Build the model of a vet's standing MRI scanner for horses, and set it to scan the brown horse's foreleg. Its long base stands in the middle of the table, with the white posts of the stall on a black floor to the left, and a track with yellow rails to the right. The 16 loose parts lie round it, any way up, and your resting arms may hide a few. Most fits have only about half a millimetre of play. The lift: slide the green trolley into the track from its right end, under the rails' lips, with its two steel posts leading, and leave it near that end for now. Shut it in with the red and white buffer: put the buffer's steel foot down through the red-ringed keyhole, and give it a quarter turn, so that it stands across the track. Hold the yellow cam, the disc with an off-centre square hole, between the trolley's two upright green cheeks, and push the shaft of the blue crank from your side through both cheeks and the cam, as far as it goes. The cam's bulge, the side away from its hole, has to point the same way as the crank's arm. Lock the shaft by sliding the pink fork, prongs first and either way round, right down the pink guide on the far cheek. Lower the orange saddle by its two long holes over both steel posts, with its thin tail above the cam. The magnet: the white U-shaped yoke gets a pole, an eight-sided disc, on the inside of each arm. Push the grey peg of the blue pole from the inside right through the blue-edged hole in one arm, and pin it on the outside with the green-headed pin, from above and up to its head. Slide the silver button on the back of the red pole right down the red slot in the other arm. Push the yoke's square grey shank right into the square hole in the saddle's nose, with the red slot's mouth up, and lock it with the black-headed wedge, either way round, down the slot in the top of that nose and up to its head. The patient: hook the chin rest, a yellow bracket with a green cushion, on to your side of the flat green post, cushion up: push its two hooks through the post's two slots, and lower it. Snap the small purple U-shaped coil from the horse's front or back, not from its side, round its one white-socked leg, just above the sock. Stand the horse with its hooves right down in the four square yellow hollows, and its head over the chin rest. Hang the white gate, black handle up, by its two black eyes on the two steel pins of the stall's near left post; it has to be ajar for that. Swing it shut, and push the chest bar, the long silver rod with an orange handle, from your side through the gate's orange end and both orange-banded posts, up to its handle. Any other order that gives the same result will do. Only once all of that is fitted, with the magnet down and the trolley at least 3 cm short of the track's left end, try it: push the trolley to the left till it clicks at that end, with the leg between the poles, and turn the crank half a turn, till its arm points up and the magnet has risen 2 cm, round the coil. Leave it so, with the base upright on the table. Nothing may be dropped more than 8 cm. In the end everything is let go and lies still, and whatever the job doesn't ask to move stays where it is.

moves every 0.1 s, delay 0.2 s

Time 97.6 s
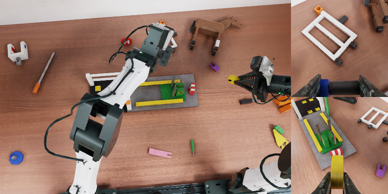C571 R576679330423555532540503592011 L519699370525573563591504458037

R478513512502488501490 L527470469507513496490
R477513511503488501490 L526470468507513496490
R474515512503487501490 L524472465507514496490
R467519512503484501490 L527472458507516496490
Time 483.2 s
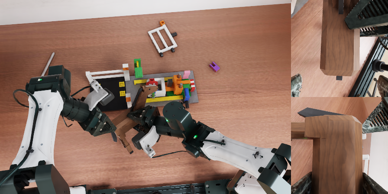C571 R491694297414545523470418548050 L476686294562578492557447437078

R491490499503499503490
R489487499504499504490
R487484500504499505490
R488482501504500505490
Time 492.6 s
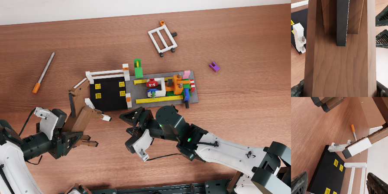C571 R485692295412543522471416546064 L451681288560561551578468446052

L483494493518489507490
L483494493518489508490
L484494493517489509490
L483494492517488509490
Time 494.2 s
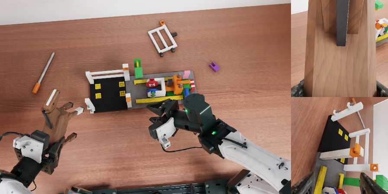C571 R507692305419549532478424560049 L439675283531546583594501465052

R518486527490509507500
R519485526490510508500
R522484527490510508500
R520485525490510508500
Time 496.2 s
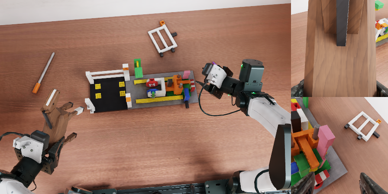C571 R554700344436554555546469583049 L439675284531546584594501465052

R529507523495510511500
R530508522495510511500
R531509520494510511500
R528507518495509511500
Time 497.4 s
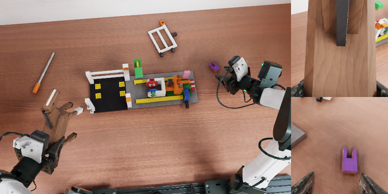C571 R579717355444554563573496569049 L439675284531546584594501465052

R508494510501501504500
R508494510501501504500
R507494509501501504500
R504492508502500504500
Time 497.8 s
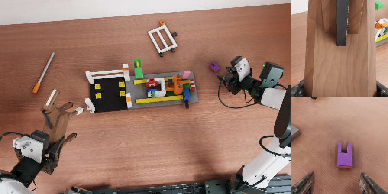C571 R581719356445554564574498567049 L439675284531546584594501465052

R502491508502500503500
R501490508503499503500
R501490508503499503500
R501490508503499502500
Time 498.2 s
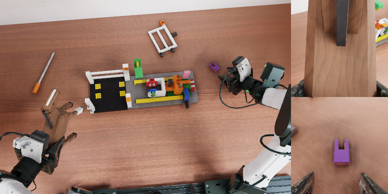C571 R582719356445554564575500566049 L439675284531546584594501465052

R501491507502499502500
R501492506
R501495503
R500498501
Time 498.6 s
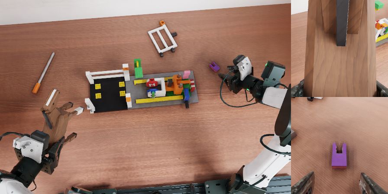C571 R582717358444551565575499566049 L439675284531546584594501465052

hold
hold
hold
hold
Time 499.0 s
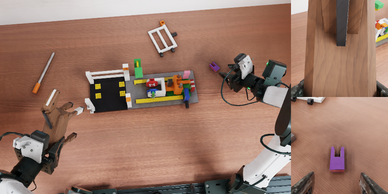C571 R582717358443551565575500566049 L439675284531546584594501465052

R492506508
R485511515
R486511513
R484511512
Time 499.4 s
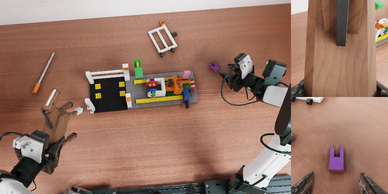C571 R582718359443551565575500566049 L439675284531546584594501465052

R487509514
R490508512
R490508511
R491507511
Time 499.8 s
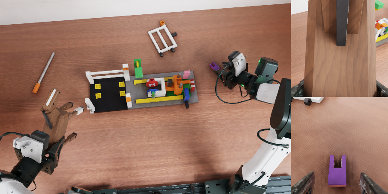C571 R578721363442550564574501567049 L439675284531546584594501465052

R492505511
R492505509
R493505508
R492505508
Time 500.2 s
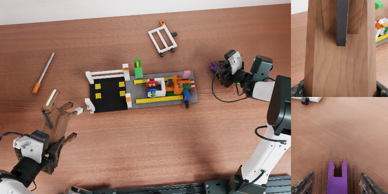C571 R576723365442551564575502566049 L439675283531546584594501465052

R492505508
R492505509
R494503507
R495502505
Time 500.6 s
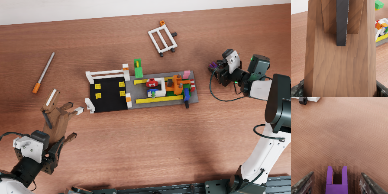C571 R574725367442551564575502566049 L439675283531546584594501465052

R496501504
R496501504502500498488
R496501503502500498488
R496501502501500498494
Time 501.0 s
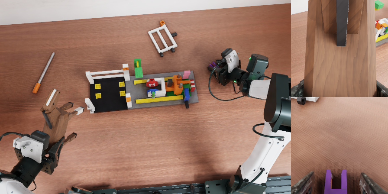C571 R574725368442551564575502566045 L439675283531546584594501465052

R497501501
hold
hold
R500500500500500500491
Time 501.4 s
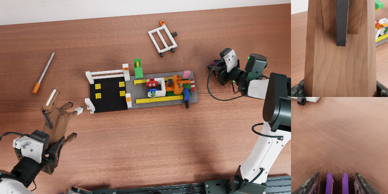C571 R573725368443551564575500566037 L439675283531546584594501465052

R499500500500500500491
hold
hold
hold
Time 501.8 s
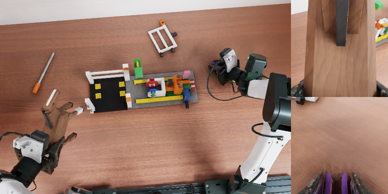C571 R573725368443551565575500566029 L439675283531546584594501465052

hold
R500500500500500500481
R500500500500500500481
R500500500500500500489
R500500500500500500489
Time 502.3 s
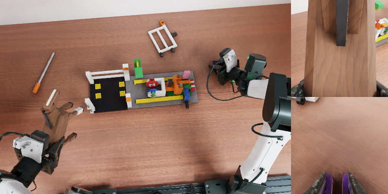C571 R573725368443551565575500566021 L439675283531546584594501465052

R500500500500500500489
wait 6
R501491500 L514499508501506499490
R501483500 L527497515501511497490
R501477501 L536495518501514494490
R502475499498501502490 L540491516501513491490
R503473499496502504490 L543489514501513488490
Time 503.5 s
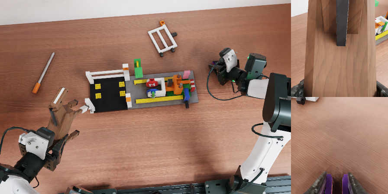C571 R573725368443552563575501566021 L443676287536546581590505457052

R504473501496503504490 L541488511500511488490
R504473500494504506490 L541486508499512487490
R504475497492505508490 L543485507498514486490
R504477498493505507490 L536486505498512488490
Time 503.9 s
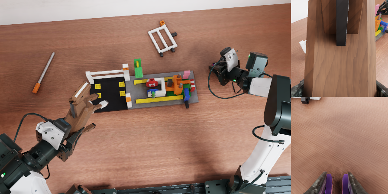C571 R572724365442557558576513563021 L457673292553541574581503441052

R504476497492505508490 L536484505498513488490
R503475495490505509490 L538482506499515490490
R504475498494504508490 L531484504498513491490
R504473498494505508490 L530483507497514491490
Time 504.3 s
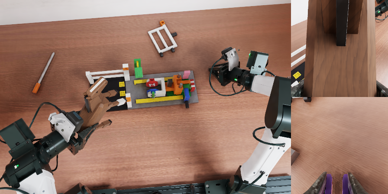C571 R571724362441562552578527557021 L467670295566536566571499430052

R504473494491506510490 L532479514499516493490
R504473495494505508490 L526478513501514495490
R504471497495505508490 L525476517502514496490
R503471494492506509490 L527477523504515497490
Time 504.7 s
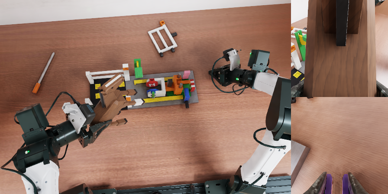C571 R571723358439565545578540548021 L477668298579532553558491419052

R503472495493505508490 L525478523504514498490
R504472496494506508490 L525483525504514498490
R504472495494506508490 L525487530505514499490
R503472494493506508490 L527489534506515499490
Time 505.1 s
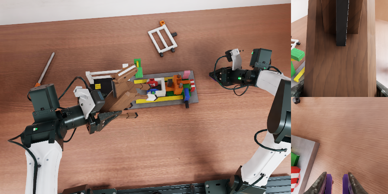C571 R571721354437567539577552537021 L485665304587530540545489411052

R503470494493506508490 L528494533507514499490
R502469493493506508490 L529497532509514499490
R502469493493506508490 L530499530509514499490
R502469493493507508490 L531502529509513499490
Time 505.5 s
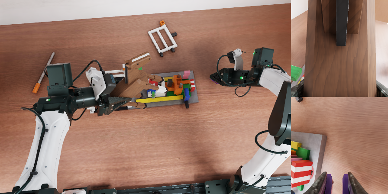C571 R570718350435568532576561524021 L493667315592529527531487406052

R502469493492507508490 L532504527509513499490
R501469493492507508490 L531504524508512499490
R500467492491508509490 L530505522509511499490
R499465489489509510490 L529505520509511498490
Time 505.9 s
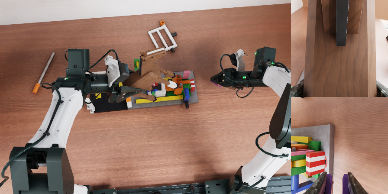C571 R570715345432569525573568509021 L501673324595528515519488403052

R498463488487510511490 L521499513509508498490
R497462489487510511490 L513493507508505498490
R494461490487510511490 L508486504508503498490
R492461490487510510490 L507486504507503498490
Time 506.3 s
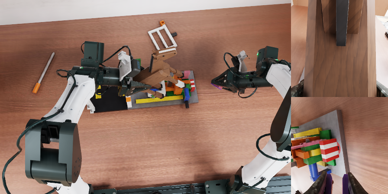C571 R568710339428568517567573489021 L508679329596528508511489401052

R491461491487511511490 L506486503506503498490
R489461492486511511490 L506486503506503499490
R488462493485511511490 L505489502505502499490
R487462494485511511490 L504494501503502499490
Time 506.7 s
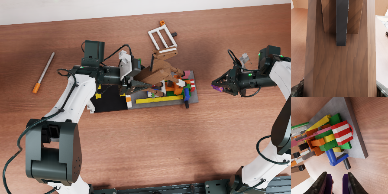C571 R566703334424564511558574466021 L509678330596527508510493401052

R485462494485511511490 L502498500
R483462494485511511490
R481462496484511511490
R480462497484511512490
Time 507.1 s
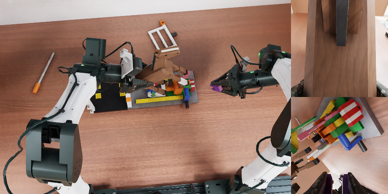C571 R562696330420560505547568444021 L510675330596526507508496400052

R479463498483511512490
R479463498483511512490
R478463499483510512490
R477463499482510512490
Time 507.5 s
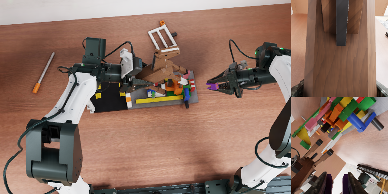C571 R557690328415553501535558426021 L510675330596526507508497400052

R476464500481510512490
R476465500480510512490
R476465500480509512490
R477465500479509512490
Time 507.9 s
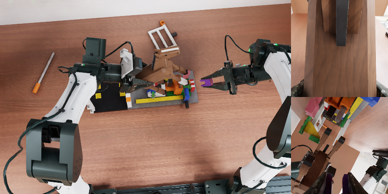C571 R550683328411546498524543413021 L510675330596526507508496400052

R477465499478508512490
R478467498478507511490
R484473499485506509490
R487476499486505508490
